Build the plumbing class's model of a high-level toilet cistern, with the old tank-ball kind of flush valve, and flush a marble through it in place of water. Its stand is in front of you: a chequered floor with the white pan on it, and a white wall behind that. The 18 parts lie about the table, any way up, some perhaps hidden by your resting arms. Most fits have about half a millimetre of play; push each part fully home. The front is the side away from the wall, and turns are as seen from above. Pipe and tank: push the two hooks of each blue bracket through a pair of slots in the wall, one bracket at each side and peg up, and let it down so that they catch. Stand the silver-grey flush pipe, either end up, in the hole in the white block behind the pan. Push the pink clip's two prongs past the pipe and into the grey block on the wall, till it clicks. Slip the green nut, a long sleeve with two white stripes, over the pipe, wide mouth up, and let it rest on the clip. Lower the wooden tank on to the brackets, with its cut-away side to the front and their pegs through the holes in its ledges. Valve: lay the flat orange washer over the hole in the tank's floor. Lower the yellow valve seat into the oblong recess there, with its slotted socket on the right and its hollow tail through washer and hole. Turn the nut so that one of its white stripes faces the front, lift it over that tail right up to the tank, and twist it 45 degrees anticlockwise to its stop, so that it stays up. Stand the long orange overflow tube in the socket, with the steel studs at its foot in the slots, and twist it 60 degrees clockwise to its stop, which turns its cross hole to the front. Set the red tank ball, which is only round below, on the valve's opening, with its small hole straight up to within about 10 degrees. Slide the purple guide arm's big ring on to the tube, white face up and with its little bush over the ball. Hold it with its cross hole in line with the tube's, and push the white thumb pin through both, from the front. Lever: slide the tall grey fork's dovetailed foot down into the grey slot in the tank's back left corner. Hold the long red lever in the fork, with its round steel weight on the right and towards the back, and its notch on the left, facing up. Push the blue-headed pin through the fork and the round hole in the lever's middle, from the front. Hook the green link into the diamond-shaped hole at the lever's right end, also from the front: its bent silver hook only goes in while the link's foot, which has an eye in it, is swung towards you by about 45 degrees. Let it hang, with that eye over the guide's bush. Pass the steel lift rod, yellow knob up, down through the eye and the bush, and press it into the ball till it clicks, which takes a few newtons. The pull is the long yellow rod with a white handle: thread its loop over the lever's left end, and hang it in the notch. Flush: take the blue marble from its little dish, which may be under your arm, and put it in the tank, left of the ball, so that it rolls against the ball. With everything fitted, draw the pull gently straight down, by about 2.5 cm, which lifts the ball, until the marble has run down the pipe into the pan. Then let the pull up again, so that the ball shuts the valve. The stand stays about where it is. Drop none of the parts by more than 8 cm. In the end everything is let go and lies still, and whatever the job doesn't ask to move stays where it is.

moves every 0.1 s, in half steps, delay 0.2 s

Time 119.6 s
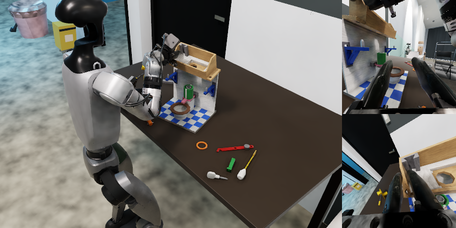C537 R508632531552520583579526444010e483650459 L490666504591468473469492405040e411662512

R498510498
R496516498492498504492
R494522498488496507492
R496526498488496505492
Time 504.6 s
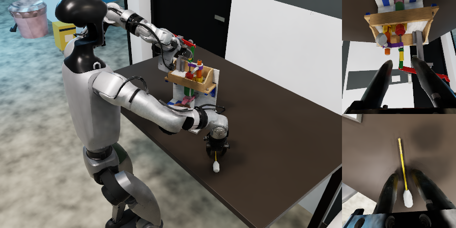C537 R542695448506597525600496491029e503630419 L516625509547562563419501559040e455585500

R500500500500500500471
R500500500500500500486
hold
hold
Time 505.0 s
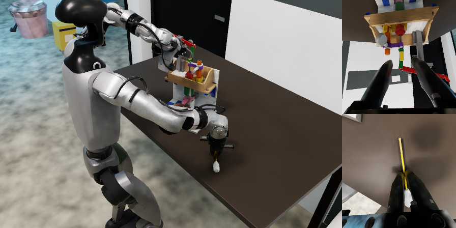C537 R542695448506597525600496491003e503630419 L516625509547562563419501559040e455585500

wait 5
R500488500 L507484482486506495500
R500476500 L514468463472512491500
R500452502 L512452451447512482500
R498432508 L506444450429508477500
R481428525506492506498 L492444462419500476500
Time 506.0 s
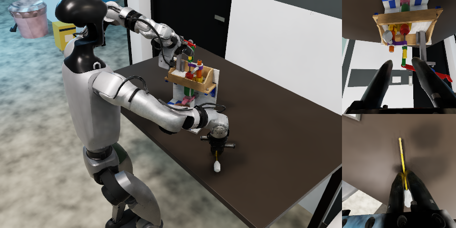C537 R542693447507597523599495491003e503628418 L517622506551566555421511561040e453584502

R462432542512484509498 L485448473417494478500
R429436571518466509498 L476456491415486482500
R406434592522452507498 L472462499415484484500
R387448611524442501498 L466466510417480486500
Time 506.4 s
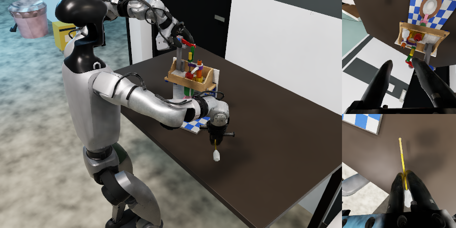C537 R539681450503596526600498496003e503621415 L515612503561576522424549543040e446583511

R383462617528440495498 L461470514417478488500
R383470619534444488498 L455476522420476492500
R385470623539448484498 L451482528420476492500
R385464621549456484498 L449488534420474492500
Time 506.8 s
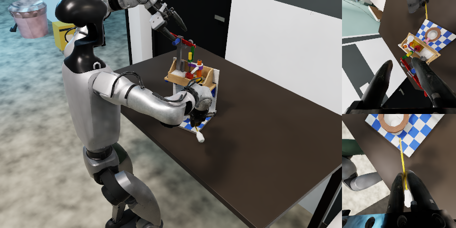C537 R520674467492592538596497529003e503619413 L509605508568573494426568499040e436586522

R387456619555460484498e503554526 L446494538422472492500
R393438617563470485498e499560528 L442502543424468493500
R403422614569476485498 L440510547426466495500e429554525
R417402604574488491498 L438526553428462495500e425558515
